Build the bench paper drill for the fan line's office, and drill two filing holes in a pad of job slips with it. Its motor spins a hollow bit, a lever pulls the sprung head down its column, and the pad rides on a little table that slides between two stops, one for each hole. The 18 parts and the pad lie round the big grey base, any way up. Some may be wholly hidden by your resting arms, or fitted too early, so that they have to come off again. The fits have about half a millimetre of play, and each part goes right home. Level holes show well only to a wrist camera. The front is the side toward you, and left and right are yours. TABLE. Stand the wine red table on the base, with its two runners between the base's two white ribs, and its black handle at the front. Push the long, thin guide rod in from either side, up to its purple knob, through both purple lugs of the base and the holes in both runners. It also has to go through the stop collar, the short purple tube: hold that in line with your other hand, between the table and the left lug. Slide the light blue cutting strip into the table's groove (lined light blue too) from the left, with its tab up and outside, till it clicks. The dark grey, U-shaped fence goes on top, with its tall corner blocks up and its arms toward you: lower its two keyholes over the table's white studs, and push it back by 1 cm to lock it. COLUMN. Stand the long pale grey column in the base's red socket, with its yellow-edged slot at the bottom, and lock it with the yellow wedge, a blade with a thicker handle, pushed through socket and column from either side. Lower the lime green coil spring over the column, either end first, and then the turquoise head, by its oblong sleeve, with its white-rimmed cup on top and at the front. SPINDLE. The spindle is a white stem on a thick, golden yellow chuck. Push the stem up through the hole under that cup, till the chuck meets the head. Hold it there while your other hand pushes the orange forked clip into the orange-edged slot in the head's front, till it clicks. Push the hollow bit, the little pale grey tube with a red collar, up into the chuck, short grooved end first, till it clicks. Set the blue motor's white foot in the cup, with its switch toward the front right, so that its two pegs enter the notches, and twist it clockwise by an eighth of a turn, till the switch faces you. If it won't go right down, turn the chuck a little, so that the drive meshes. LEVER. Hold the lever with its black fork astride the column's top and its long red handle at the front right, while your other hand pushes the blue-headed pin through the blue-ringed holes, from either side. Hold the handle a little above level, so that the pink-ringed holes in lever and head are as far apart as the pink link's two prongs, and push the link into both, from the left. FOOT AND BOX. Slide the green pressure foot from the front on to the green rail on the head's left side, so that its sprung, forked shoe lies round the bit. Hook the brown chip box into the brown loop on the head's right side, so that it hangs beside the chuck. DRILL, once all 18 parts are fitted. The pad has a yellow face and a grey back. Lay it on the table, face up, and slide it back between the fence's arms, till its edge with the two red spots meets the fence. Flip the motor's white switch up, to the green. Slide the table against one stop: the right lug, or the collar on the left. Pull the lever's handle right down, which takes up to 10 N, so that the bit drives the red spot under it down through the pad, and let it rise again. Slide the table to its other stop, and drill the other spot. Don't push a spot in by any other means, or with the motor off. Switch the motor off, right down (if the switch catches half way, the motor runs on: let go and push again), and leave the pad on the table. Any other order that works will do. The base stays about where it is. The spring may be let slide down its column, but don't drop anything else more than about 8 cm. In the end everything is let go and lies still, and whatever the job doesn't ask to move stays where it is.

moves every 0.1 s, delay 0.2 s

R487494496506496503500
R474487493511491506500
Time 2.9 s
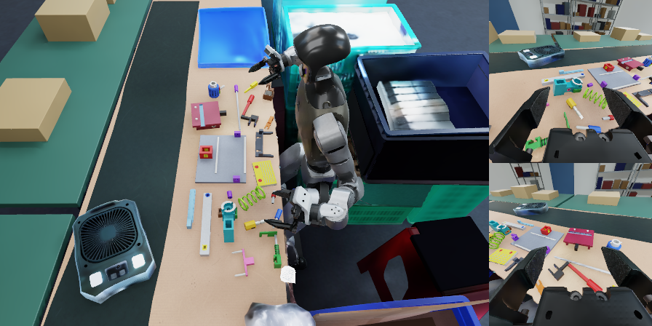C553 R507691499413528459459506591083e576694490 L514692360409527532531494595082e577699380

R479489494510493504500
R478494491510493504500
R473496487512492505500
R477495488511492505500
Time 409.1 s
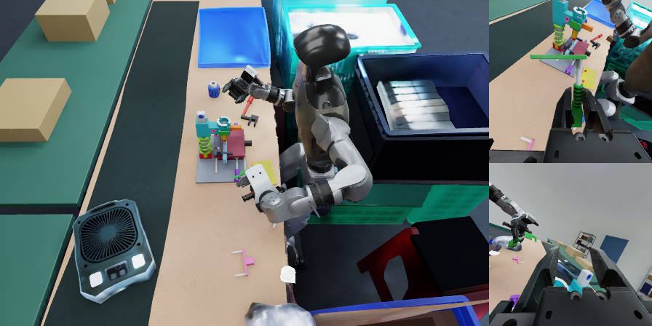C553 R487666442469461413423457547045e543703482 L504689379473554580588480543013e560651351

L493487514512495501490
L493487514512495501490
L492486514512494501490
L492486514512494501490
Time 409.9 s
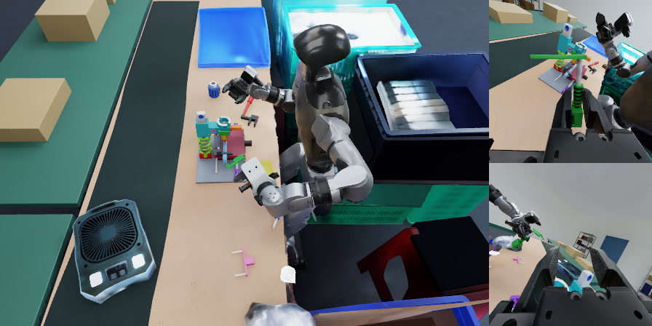C553 R487666442469461413423457547045e543703482 L499682388462533586582469548013e561652351

L493486513512495501490
L493487513512495501490
L492487513512495501490
L492486514512495502490
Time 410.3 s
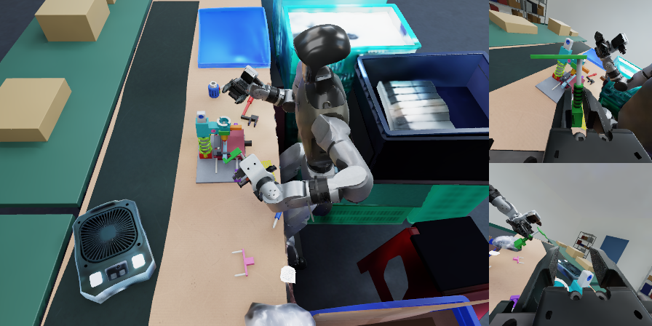C553 R487666442469461413423457547045e543703482 L497678392456523587579464549013e561652351

L493486513512495502490
L493486513512494501490
L492486513512494501490
L492486514512494501490
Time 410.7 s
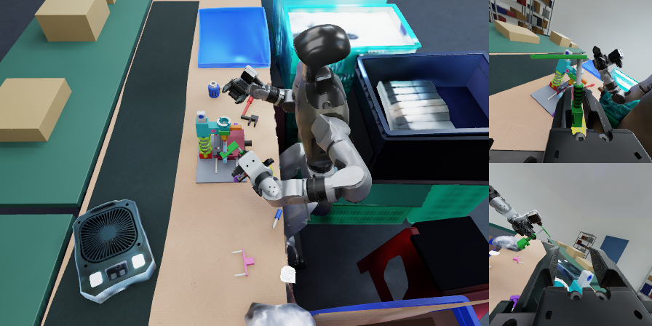C553 R487666442469461413423457547045e543703482 L494675396451511586576458549013e560652351

L493488512511495501490
L493488511512495501490
L493487511512494501490
L494490509511494500490
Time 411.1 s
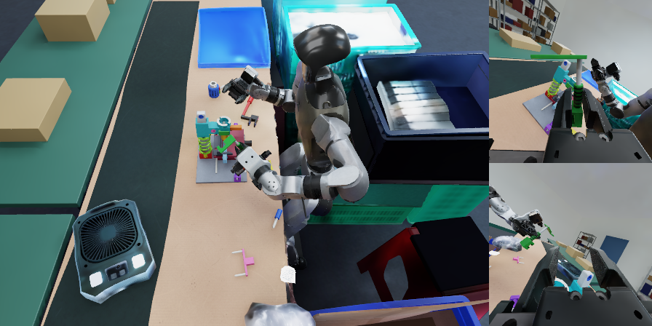C553 R487666442469461413423457547045e543703482 L492671401446500584574453548013e558652351

L496497509511495497490
L495501510511495495490
L496501509509496496490
L496501509509496496490
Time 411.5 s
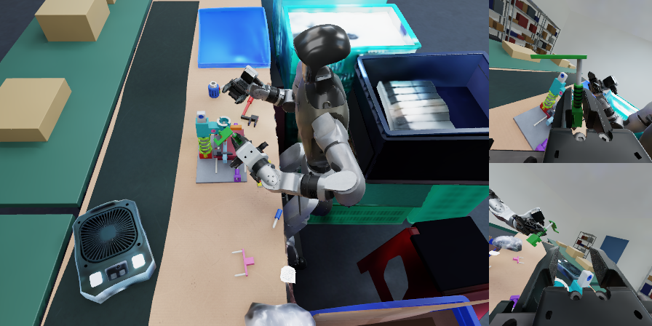C553 R487666442469461413423457547045e543703482 L489666404442489580574451547013e557656350

L495498510510495497490e499530500
L495493513512495499490e498538502
L499499512506498498490
L499499513505498499490
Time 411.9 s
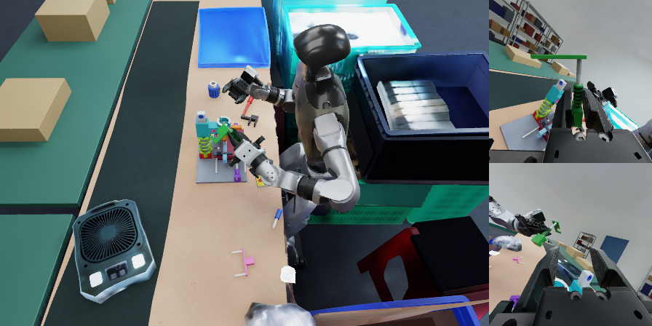C553 R487666442469461413423457547045e543703482 L486664407435478573569442544013e556666350

L497496513507497499490
L496490516510496501490
L497493514508496500490e492532511
L498493514509496501490e492533515
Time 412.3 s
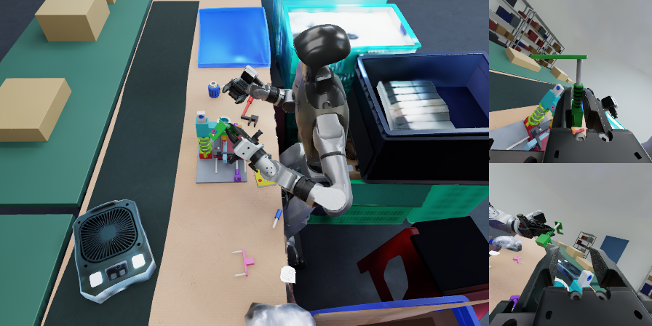C553 R487666442469461413423457547045e543703482 L484663411431473567566438542013e553676353

L498493515508496501490
L498491515508497502490
L498492513508497501490
L500494509505498501490
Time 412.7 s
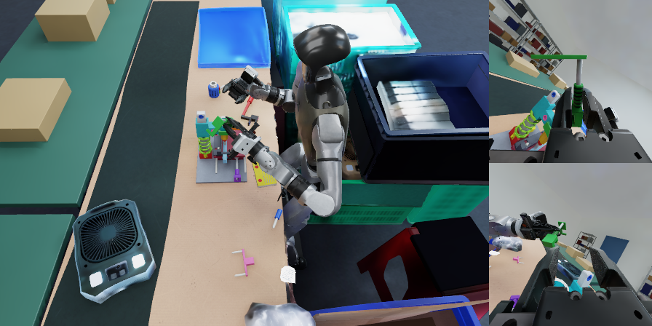C553 R487666442469461413423457547045e543703482 L482661415427465559563433538013e550686358

L500494509505498502490
L500493509505498502490
L500492510506497502490
L499494508506497501490
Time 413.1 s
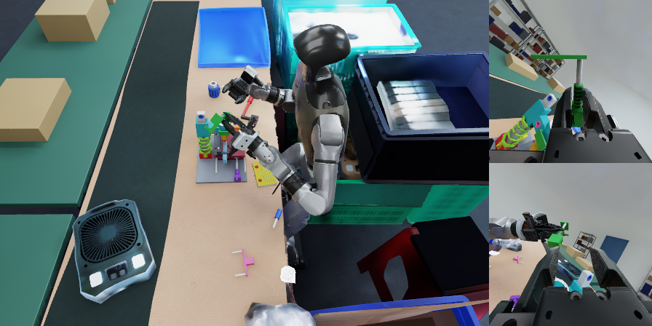C553 R487666442469461413423457547045e543703482 L481659418426461554562430535013e547692362

L500493508505498502490
L500494507505498502490
L501494507504498502490
L502495505503499502490
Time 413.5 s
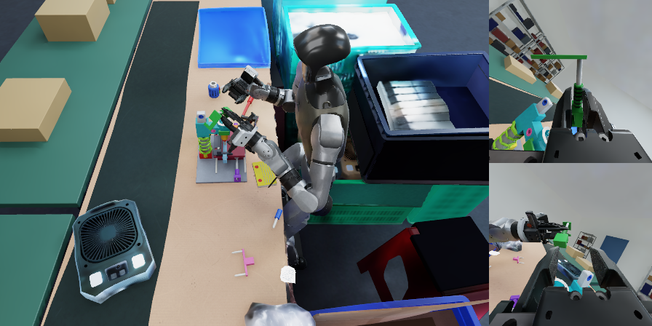C553 R487666442469461413423457547045e543703482 L479658420423457548561428533013e544696367

L502495505503499502490
L501495506504499502490
L501494507505499502490
L501495507504499502490
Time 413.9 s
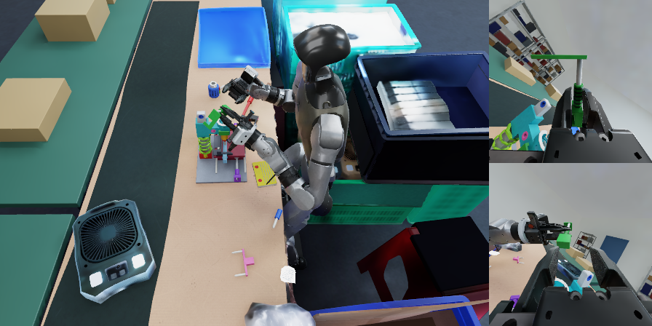C553 R487666442469461413423457547045e543703482 L478658422422455544560427532013e543699371

L502495507504499502490
L502495507504499502490
L502495507504499502490
L501495507505499502490
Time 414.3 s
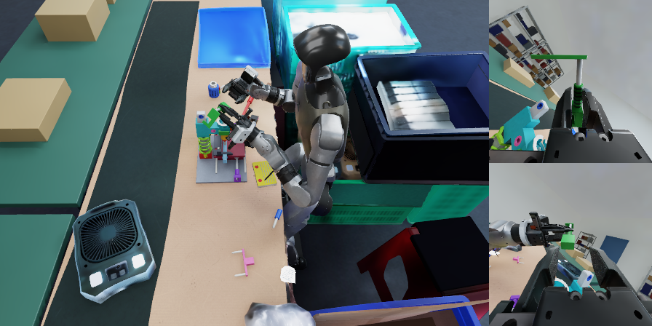C553 R487666442469461413423457547045e543703482 L477658423421454540559425530013e542701375

L502495507505499502490
L502495506503499502490
L504495504
L504494503
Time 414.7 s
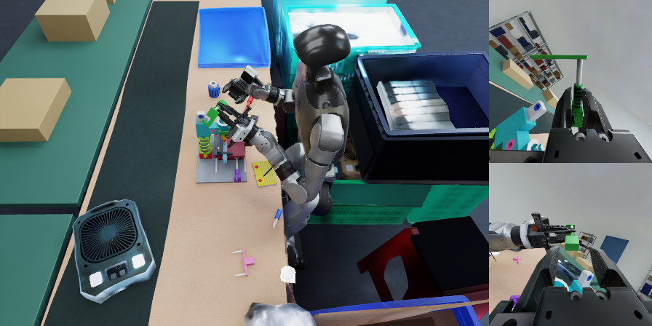C553 R487666442469461413423457547045e543703482 L476658425420452536559424528013e541702379

L505494503501501502490
L505494503502502502490
L505494503502502502490
L505494502
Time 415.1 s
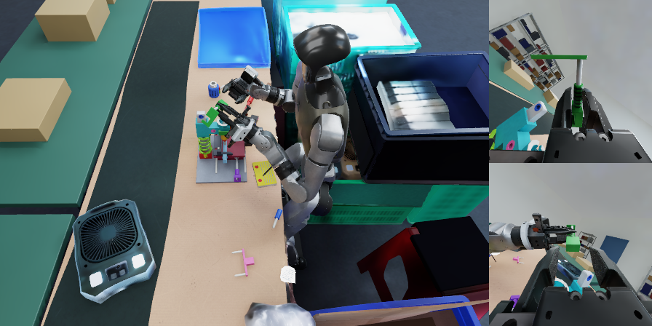C553 R487666442469461413423457547045e543703482 L476658425420452536558424529013e541703379

L503496501
L502497501
hold
hold
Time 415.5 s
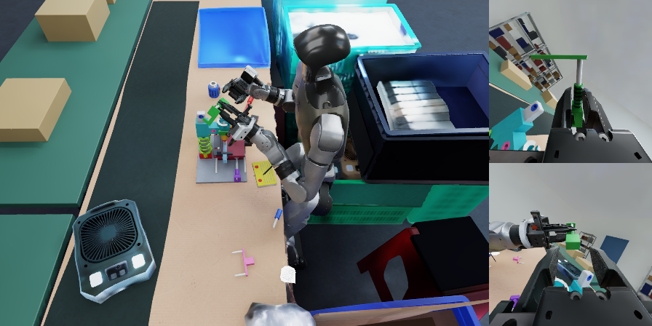C553 R487666442469461413423457547045e543703482 L477657425421450536560425527013e541703379

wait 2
R497496492
R495494486500501500500
R495494484
R496495486
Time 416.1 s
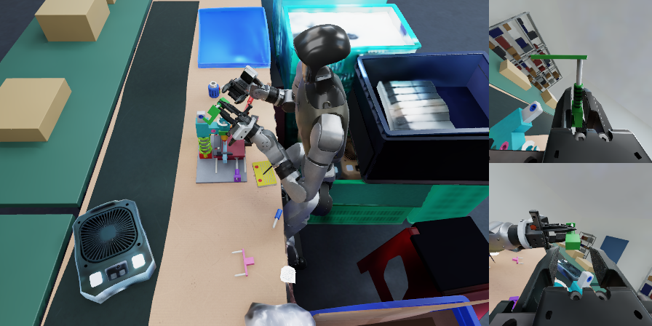C553 R486665440469461414423457547045e542703481 L477657425421450536560425527013e541703380

R497496489
R497496491
R499498494
R499498494
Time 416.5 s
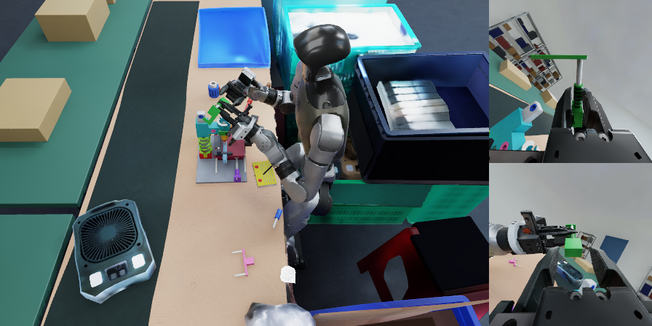C553 R484664436468461414423457548045e540703479 L477657425421450536560425527013e541703380

R499498494
R498497494
R498497494
R499497494
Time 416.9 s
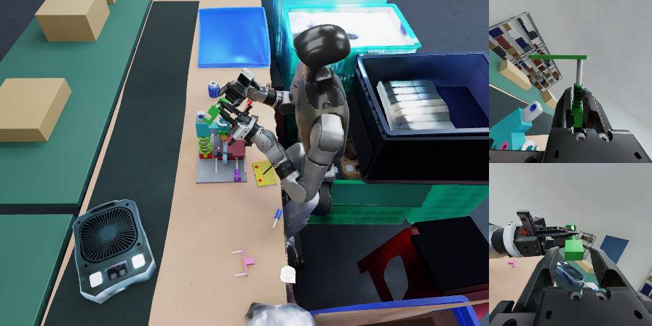C553 R484663434468461413423457548045e539703479 L477657425421450536560425527013e541703380

R500498496
R500499498
hold
hold
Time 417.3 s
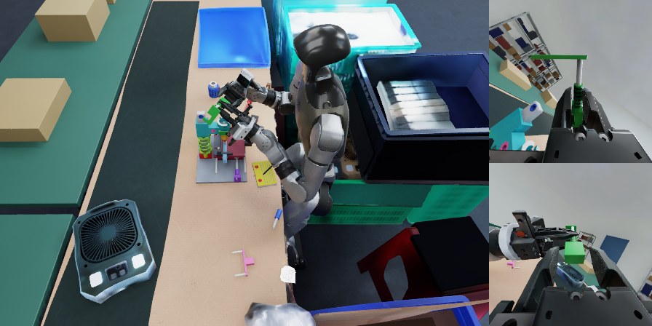C553 R483663433468461413423457547045e538703478 L477657425421450536560425527013e541703380

R500499499500500499460
R500499499500500500460
R501499500500500500469
R501500500500500500473
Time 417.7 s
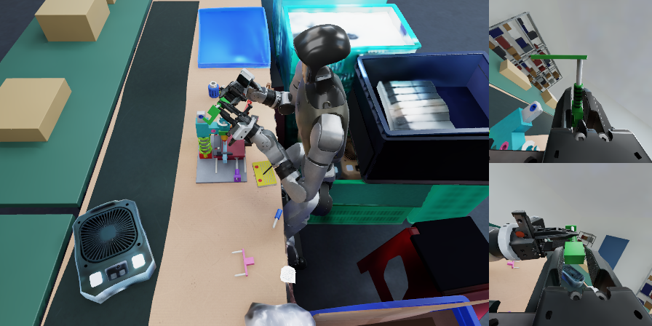C553 R483662433467462414423458548028e538703478 L477657425421450536560425527013e541703380

R501500500500500500473
R501500499500500500473
hold
hold
hold
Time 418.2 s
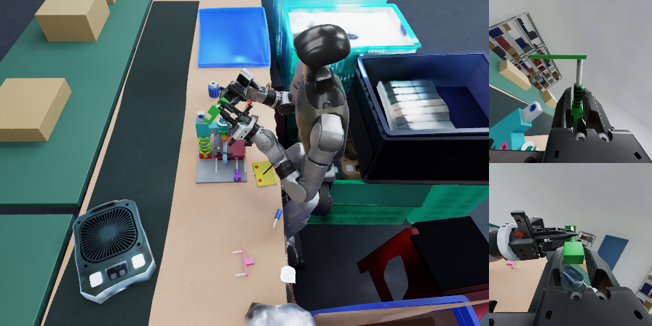C553 R483662433467461414423458548028e538703478 L478657425421450536560425527013e541703380

hold
L499501500499500500515
L499501500499500500515
L503503498500500500512
L506505496
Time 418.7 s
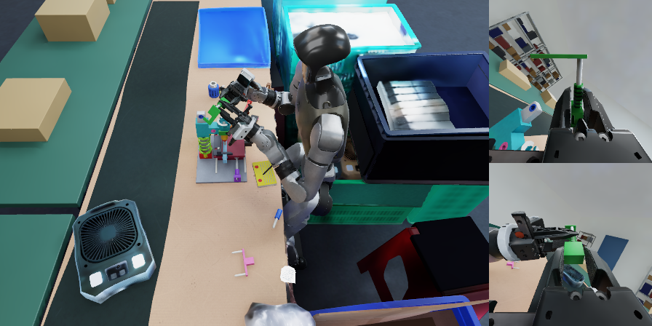C553 R483662432468462413423458547028e538703478 L478657426422450537560425527025e541703379

L508505495
L509502496
L509502496
L508502497
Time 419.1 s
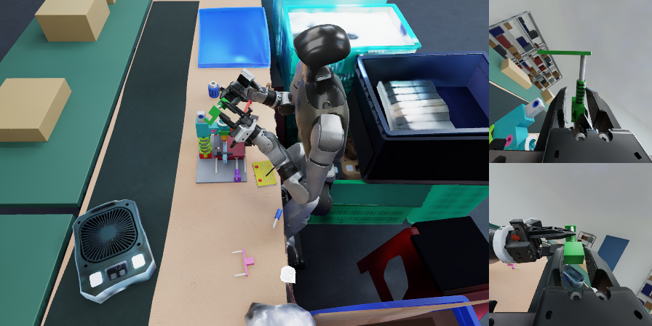C553 R483662432468462413423458547028e538703478 L479659425421451536559424526027e543703379

L507501497
L506501498
L506502498
L506502497
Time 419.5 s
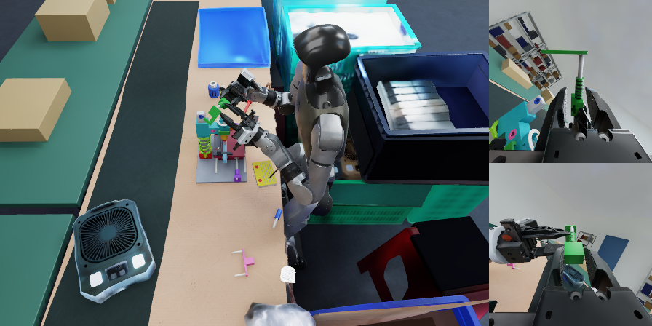C553 R483662432468461414423458548028e538703478 L481660424421451536560424526027e546703378

L507501497
L507501497
L507501498
L506502497
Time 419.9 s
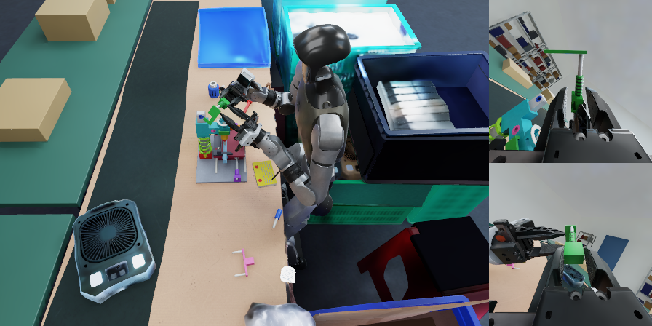C553 R483662432468461414423458548028e538703478 L483661423421451536560424526027e548703377

L506502497
L506502497
L507502498
L506501498
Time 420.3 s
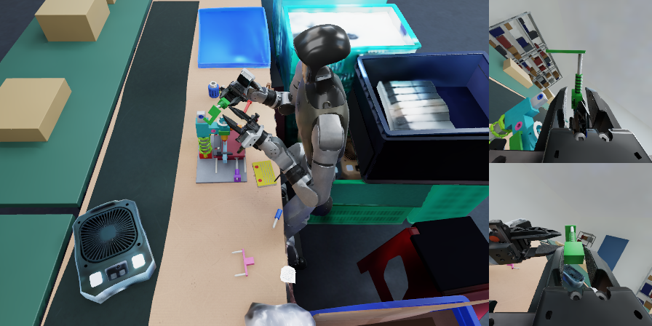C553 R483662432468461414423458548028e538703478 L484662422421450536560424526027e550703376

L505500499
L503499499
L502500499
L502500499
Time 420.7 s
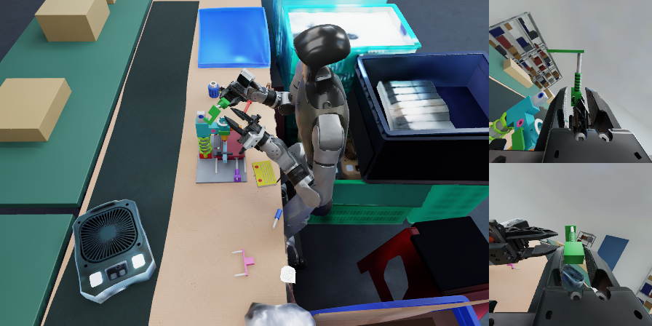C553 R483662432468461414423458548028e538703478 L485662422421450536560424526027e551703376

hold
hold
hold
hold
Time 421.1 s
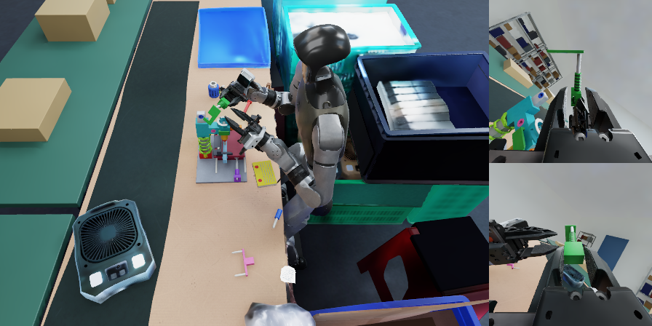C553 R483662432468461414423458548028e538703478 L485662422421450536560425526027e552703375

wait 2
L506501500499502501500
L512503500498505501500
L515504499498507501500
L516504499499509501500
L512502499500507501500
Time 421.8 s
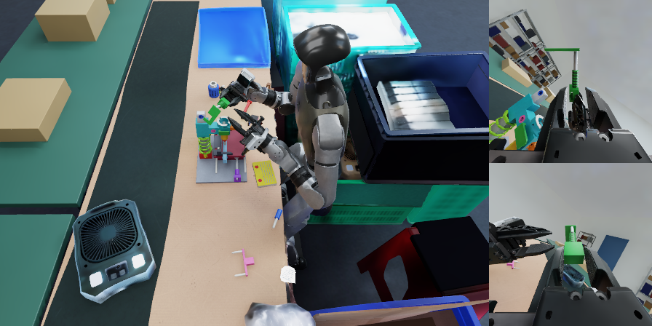C553 R483662432468461414423458548028e538703478 L489663422424450541563427526027e554701372

L510504499500507501511
L510507500500507501511
L510511500499508500506
L510512500499508500500
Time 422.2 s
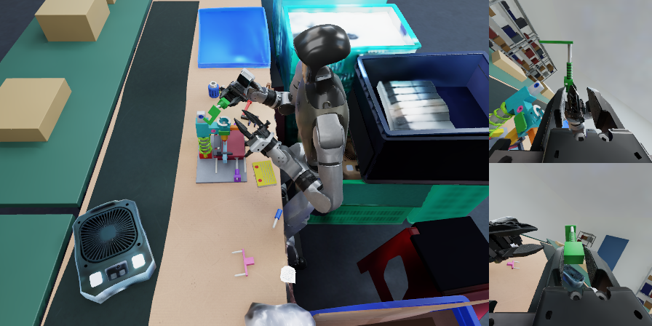C553 R483662432468461414423458548028e538703478 L494665422430449550567429521037e558698368

L506511500499506500500
R501497500503500499490 L506512500499506500512
R501494500506500498490 L507513501498507500512
R503490499508500498490 L508516501497508499507
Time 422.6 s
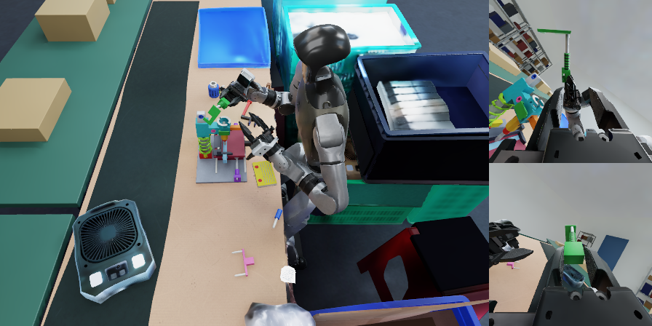C553 R483663432467463413423458547028e537702479 L498668422435448556570430516043e560695364

R503488498508500497490 L508516501498508500500
R503489499505500497490 L506513500499507499500
R503493499505500497490 L506514500499507499511
R503496499506500497490 L506515501498507499511
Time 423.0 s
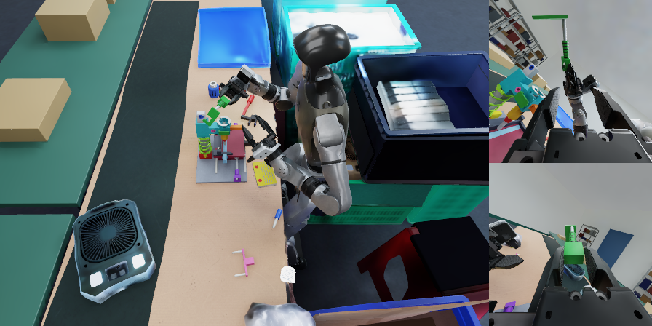C553 R483660432465474410422455543028e535700483 L501672423442449564572432511049e561693362

R503497499508500497490 L507517501498507499506
R503497499508500497490 L507518501498508499500
R503498499506500497490 L506516500498507499500
R503499499506500497490 L505516500498506499510
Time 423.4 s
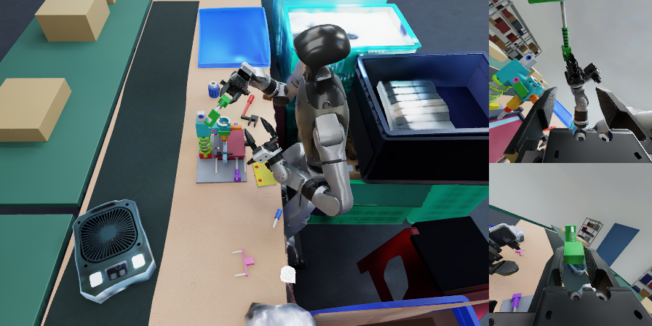C553 R484660432464485408420454539028e533698486 L505677424449450570574433506060e561691361

R503500500506500497490 L506516500498506500510
R503499500507501497490 L506517501498507500505
R502500500507501497490 L506518501498507500500
R502500499507501497490 L506518501497507500500
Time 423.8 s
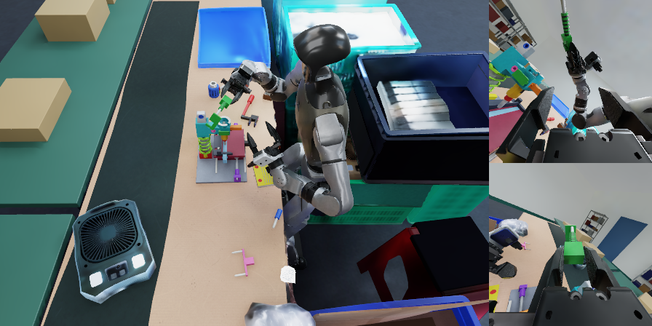C553 R485661431463494407419454535028e530695489 L508681424456451575575434501069e561691361

R501500500505500498490 L503513500498504499500
R502500500504500498490 L503513500498503499500
R502501500505500497490 L503515500498504499500
R502501500506500497490 L503518500498504500500
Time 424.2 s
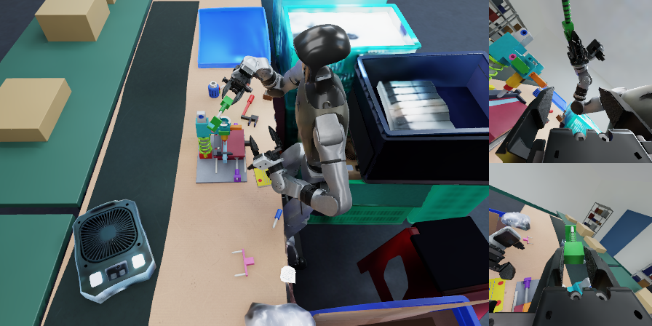C553 R485662431462503408417454532028e528692491 L510686425462452579576435497069e560691361

R501501500507501497490 L504518500498504500500e501507506
R501502500507501497490 L504519500498504500500
R502502500506501497490 L503517500498504500500
R502506500511501495490 L500512499
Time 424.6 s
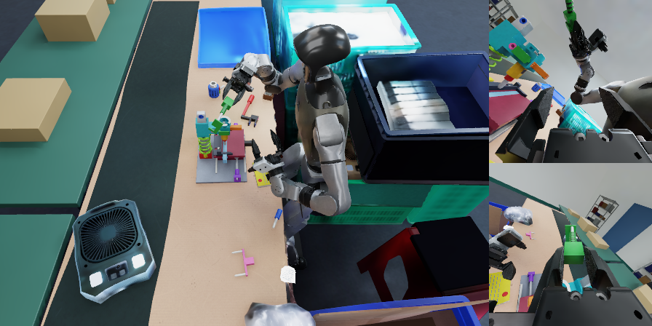C553 R486662431462512408416454529028e525688493 L512691425467453582576435493069e560692362

R503508499516501493490 L499506499
R504512499519502491490 L499503499
R504515499520502489490 L498502499
R503517500520503489490 L498502499
